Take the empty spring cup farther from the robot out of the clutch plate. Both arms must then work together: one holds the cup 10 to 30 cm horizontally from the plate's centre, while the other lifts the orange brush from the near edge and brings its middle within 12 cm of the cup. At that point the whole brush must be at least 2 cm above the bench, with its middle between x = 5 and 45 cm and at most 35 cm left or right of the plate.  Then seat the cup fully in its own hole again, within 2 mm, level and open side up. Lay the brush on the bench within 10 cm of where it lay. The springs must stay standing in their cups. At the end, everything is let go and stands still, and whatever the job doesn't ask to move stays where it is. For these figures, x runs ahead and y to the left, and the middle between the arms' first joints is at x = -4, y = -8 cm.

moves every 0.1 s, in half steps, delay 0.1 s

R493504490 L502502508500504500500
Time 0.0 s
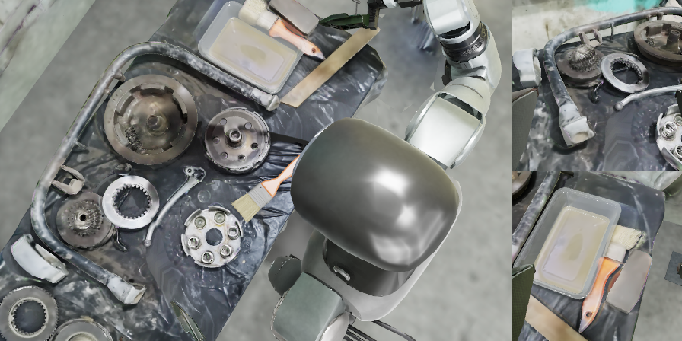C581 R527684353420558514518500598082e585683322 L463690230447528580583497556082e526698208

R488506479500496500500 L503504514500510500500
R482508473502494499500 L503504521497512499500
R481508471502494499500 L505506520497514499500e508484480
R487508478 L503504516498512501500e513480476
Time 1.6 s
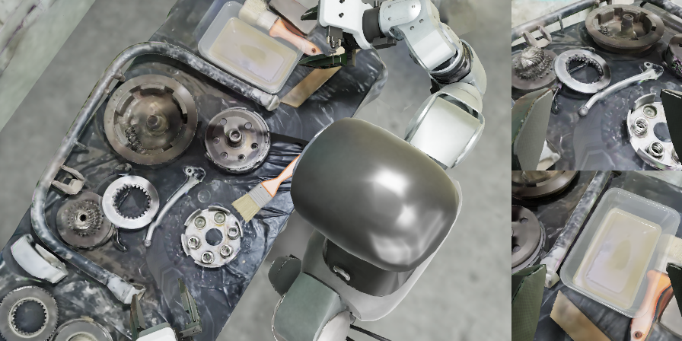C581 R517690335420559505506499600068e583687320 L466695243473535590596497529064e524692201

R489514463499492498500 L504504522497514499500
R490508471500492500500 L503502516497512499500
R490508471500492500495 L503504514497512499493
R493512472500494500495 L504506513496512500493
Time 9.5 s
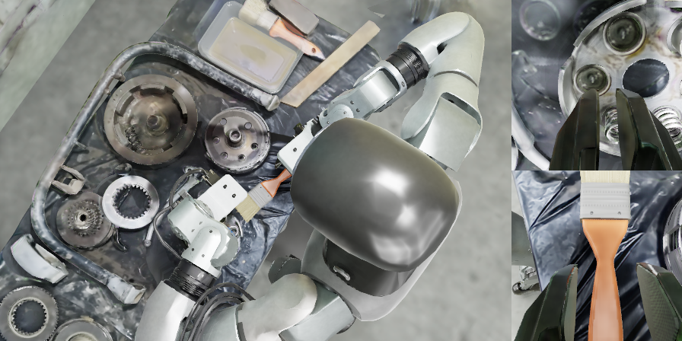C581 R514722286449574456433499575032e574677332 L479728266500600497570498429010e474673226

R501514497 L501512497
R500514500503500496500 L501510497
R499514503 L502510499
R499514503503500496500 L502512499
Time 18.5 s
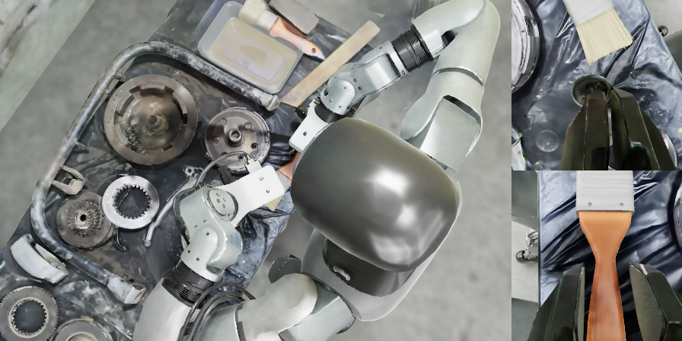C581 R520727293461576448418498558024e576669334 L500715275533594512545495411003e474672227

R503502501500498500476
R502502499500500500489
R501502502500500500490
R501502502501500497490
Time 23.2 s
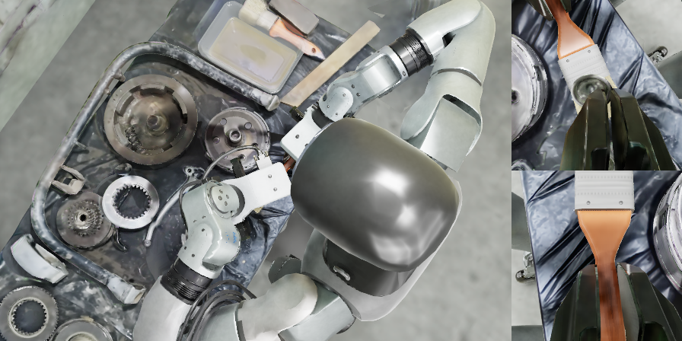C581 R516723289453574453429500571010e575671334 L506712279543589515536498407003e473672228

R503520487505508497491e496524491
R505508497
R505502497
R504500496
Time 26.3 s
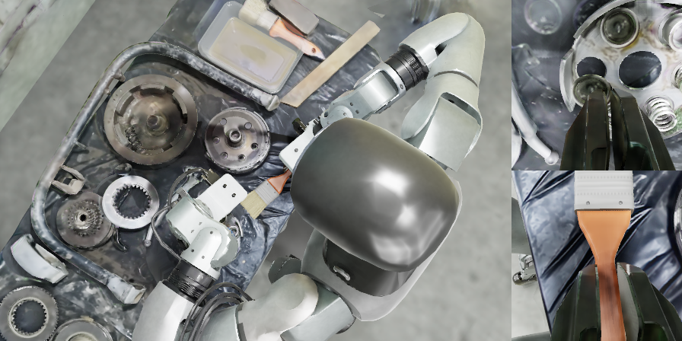C581 R516727287452576457433499575010e574677332 L479724265501600496570497429003e474671226

L499542503e508524498
L499528503e506516499
L497510499
hold
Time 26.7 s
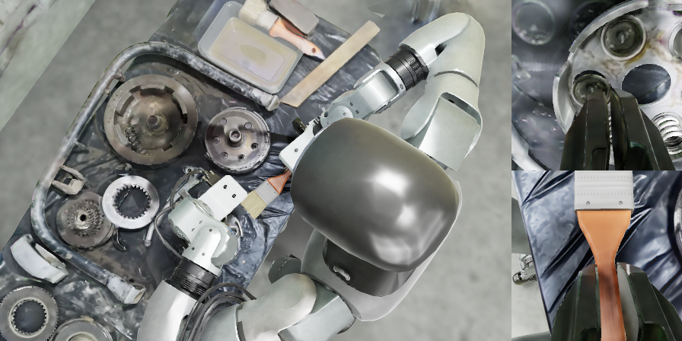C581 R516727287452576457433499575010e574677332 L479729266501600496570497429003e474674226

hold
hold
L500502500
L499502503
L498504501
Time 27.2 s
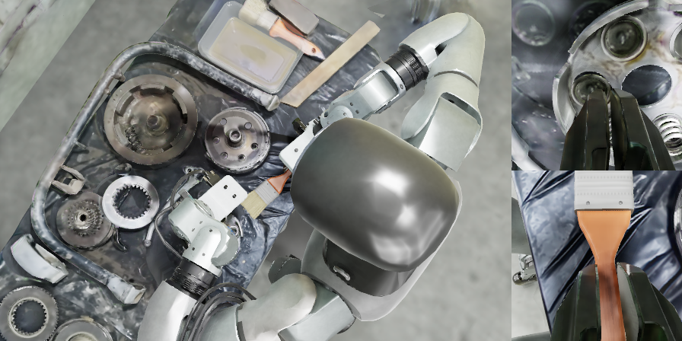C581 R516727287452576457433499575010e574677332 L479730266501600496570497429003e475674226

L498504501
L500504500
L500504500
L501504502
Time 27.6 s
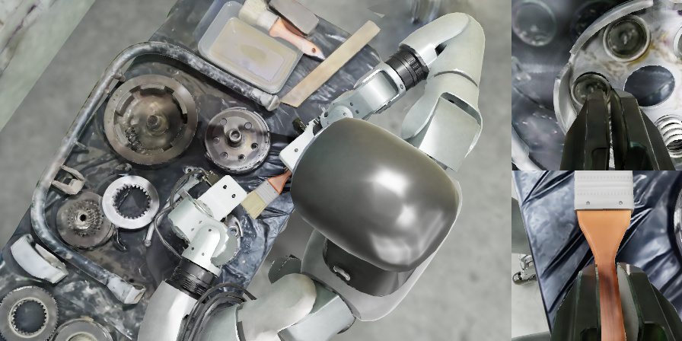C581 R516727287452576457433499575010e574677332 L479730266501600496570497429003e475674226

L501504502
L501504502
hold
hold
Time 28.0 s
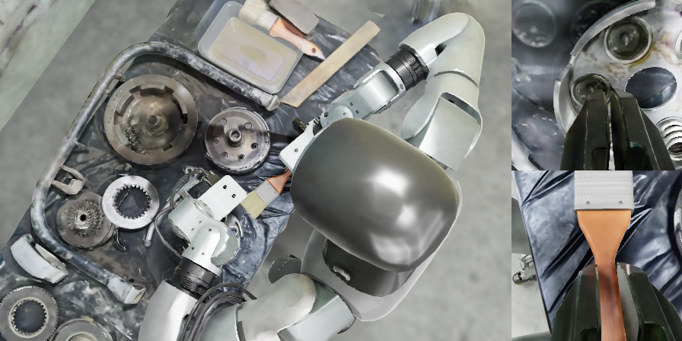C581 R516727287452576457433499575010e574677332 L479731266501600496570497429003e475675226

L500500500
hold
L500498500
L499496498
L501494497
L499496498
L500496500
L500496500
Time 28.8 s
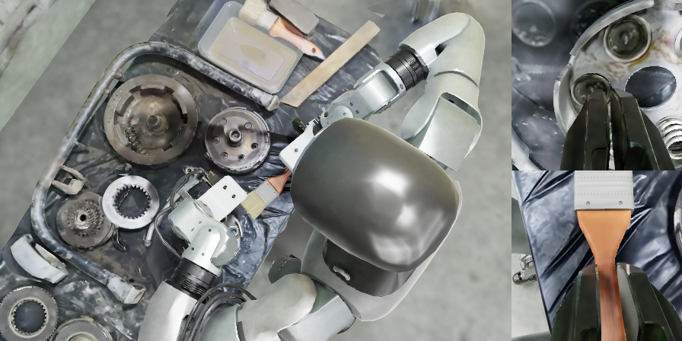C581 R516727287452576457433499575010e574677332 L479730266500600496570497429003e475674226

L500496500
hold
hold
hold
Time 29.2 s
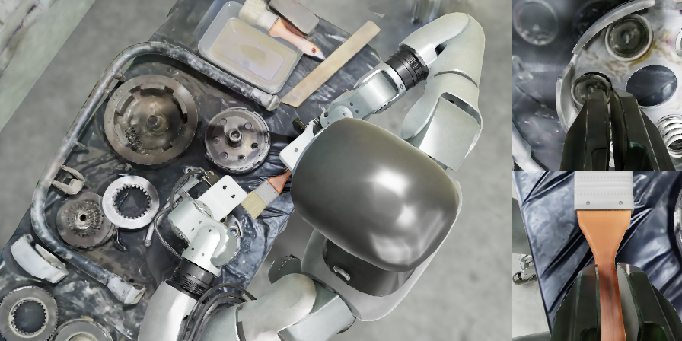C581 R516727287452576457433499575010e574677332 L479730266500600497570497429003e475674226

hold
L500498500
L503496501
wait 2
L502504499
L500504500
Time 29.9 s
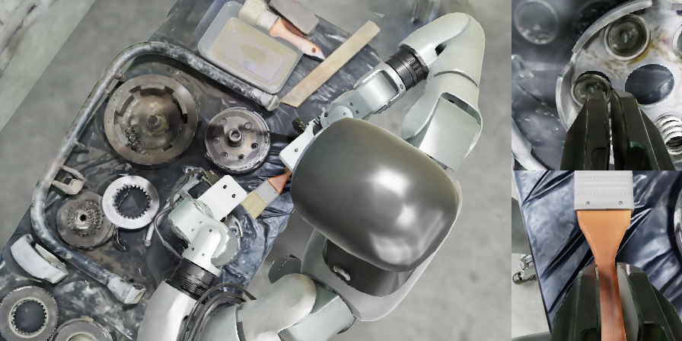C581 R516727287452576457433499575010e574677332 L479729266500600497570497429003e475674226

L500506500
L500508500
L500506500
L500504500
L500504500
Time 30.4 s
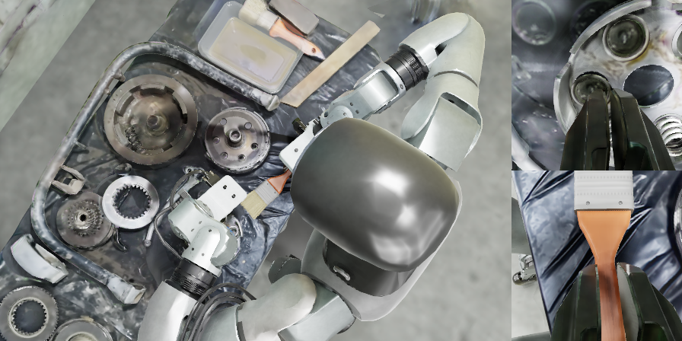C581 R516727287452576457433499575010e574677332 L479730266501600496570497429003e475674226

L500504500
L500504500
hold
hold
hold
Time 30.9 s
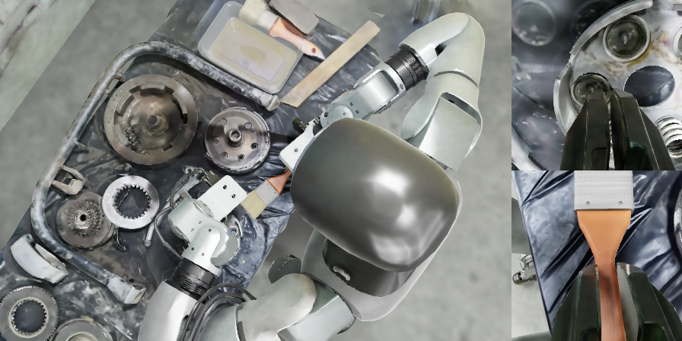C581 R516727287452576457433499575010e574677332 L479730266501600496570497429002e475674226

hold
hold
L501502502
hold
L500504500
L500504500
L500504500
L500500500
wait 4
R500502500 L499500498
R500502500500500500517 L499500498500500500514
R500502500500500500517 L499500498500500500508
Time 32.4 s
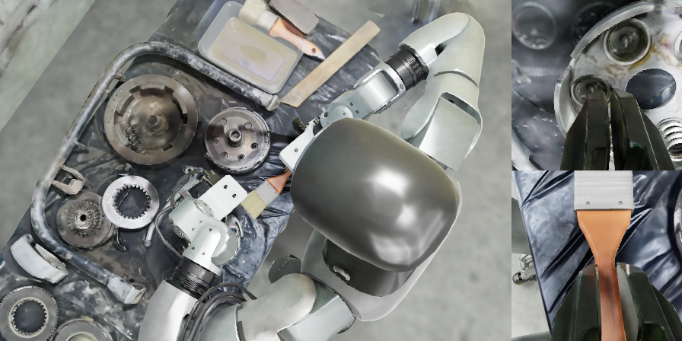C581 R516727287452576457433499575011e574677332 L479731266501600496570497429004e475675226

R500502500500500500513
hold
hold
hold
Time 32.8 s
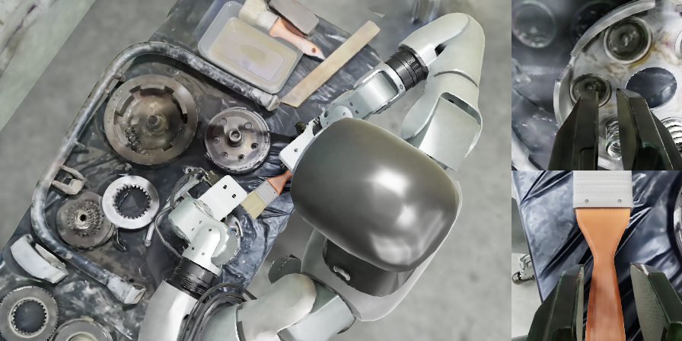C581 R516727287451576457433499575025e575676332 L479731265501600496570497429010e474674226

hold
R500494500 L500494500
R500488500 L500488500
R507468505 L501466502
R512452512 L501446502
R520440519495500507500 L496436496509500491510
R526438521488500512500 L491436487518500482510
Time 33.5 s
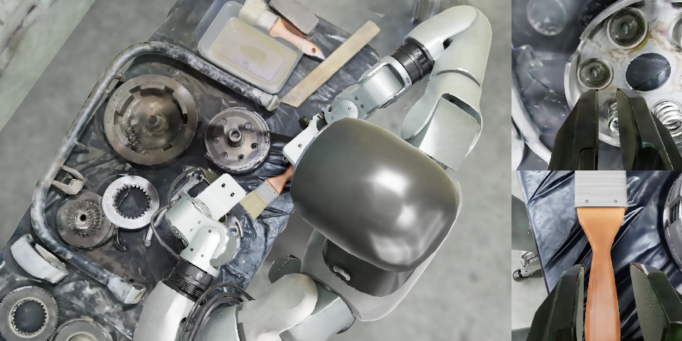C581 R518721290452577458434499575025e578669332 L478723265501600498571498429014e475670223

R524444522486500518500 L485440483523500475516
R512444516485498523500 L484440495529504477511
R500462509489498519500 L489460505522504485506
R492478506497498513500 L495476512514504493500
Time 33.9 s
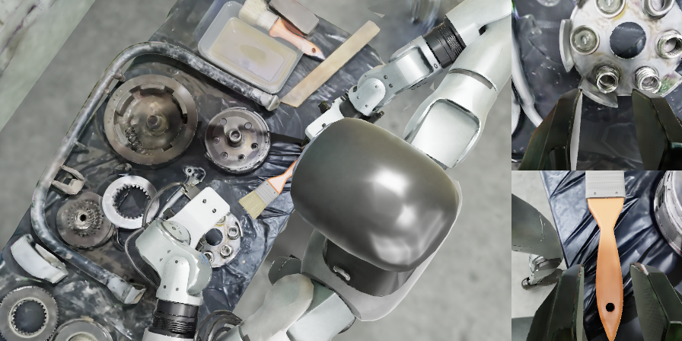C581 R524713293446570452434501575025e585656332 L475715261514599508571496429029e478664213

R489488501499498507500 L499490512506502499500
R497496504 L497496504
R497498504
R498500505 Le500490500
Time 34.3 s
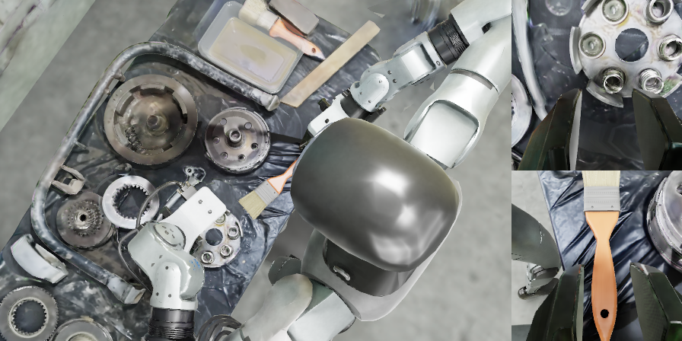C581 R523712293445567451434499575025e585654332 L476714262515598511570498428029e478663212

Le500490500
L501502497
L501504497
hold
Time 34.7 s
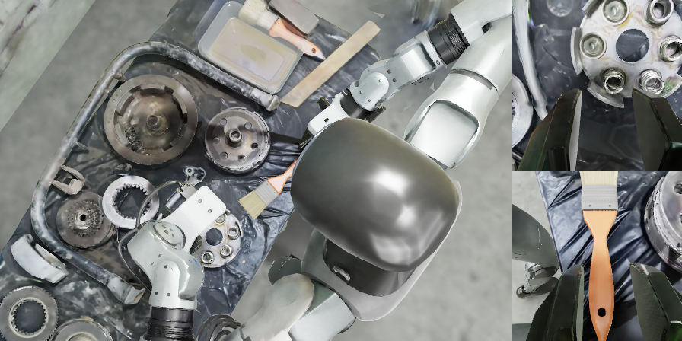C581 R523712293444568452433499575025e585654332 L476714263515598511570497428029e478662212

hold
hold
hold
hold
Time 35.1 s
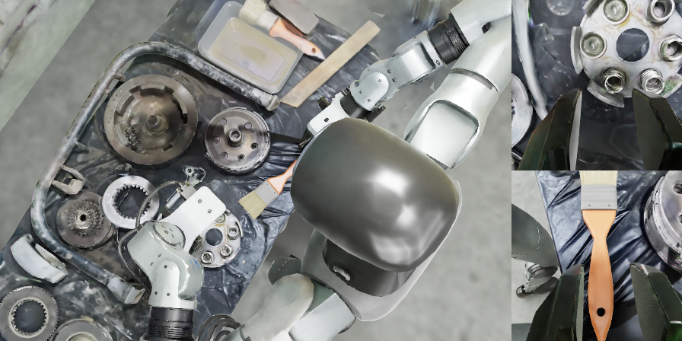C581 R523712293445568452433499575025e585654332 L475714263515598511570497429029e478662212

hold
hold
hold
hold
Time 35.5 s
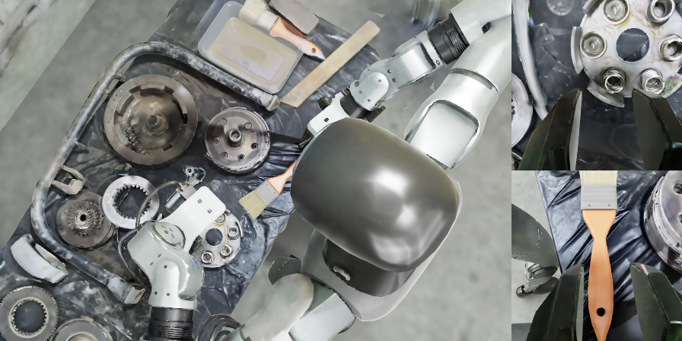C581 R523712293445568452433499575025e585654332 L475714263515598511570497429029e478662212

hold
hold
hold
hold
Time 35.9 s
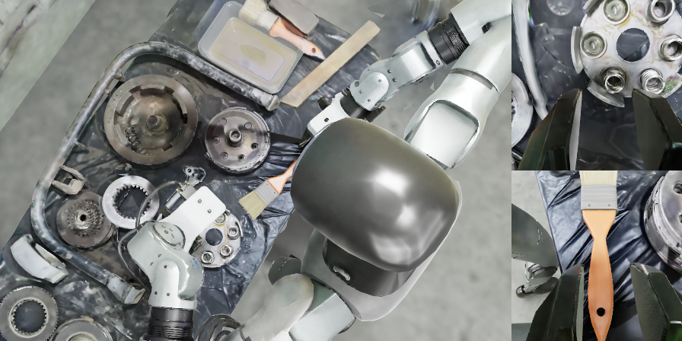C581 R523712293445568452433499575025e585654332 L475714263515598511570498429029e478662212

hold
hold
hold
hold
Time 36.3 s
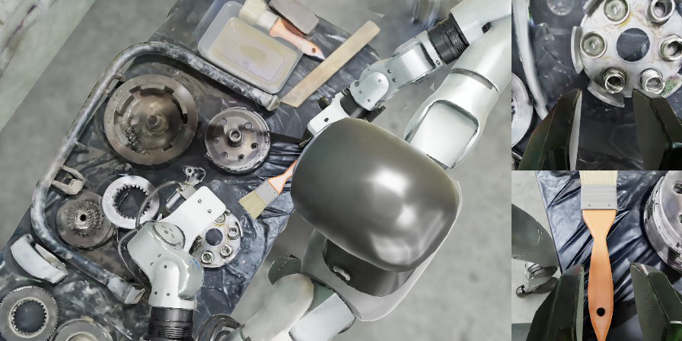C581 R523712293445568452433499575025e585654332 L475714263515598511570497429029e478662212

done
